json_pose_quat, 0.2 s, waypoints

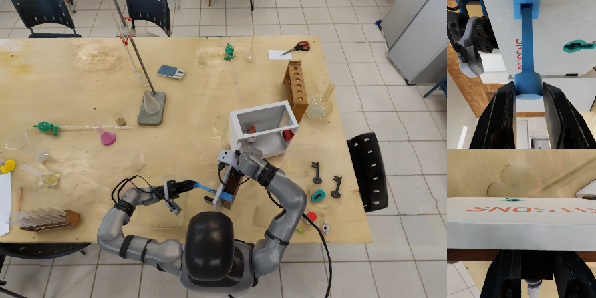R 295 -62 211, 8 23 -97, 92 -38 -1, 24. L 250 91 211, 27 -96 0, 2 1 -100, 22. Camera -12 -25 1024, 44 1 -90, 0 -100 -1
{"right": {"position": [0.295, -0.062, 0.211], "rotation": [0.072, -0.825, -0.552, -0.099], "gripper": 0.024}, "left": {"position": [0.250, 0.091, 0.211], "rotation": [0.104, -0.086, 0.703, -0.698], "gripper": 0.022}}

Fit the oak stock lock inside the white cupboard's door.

{"right": {"position": [0.295, -0.063, 0.211], "rotation": [0.073, -0.824, -0.553, -0.103], "gripper": 0.000}, "left": {"position": [0.247, 0.081, 0.211], "rotation": [0.090, -0.092, 0.702, -0.700], "gripper": 0.010}}
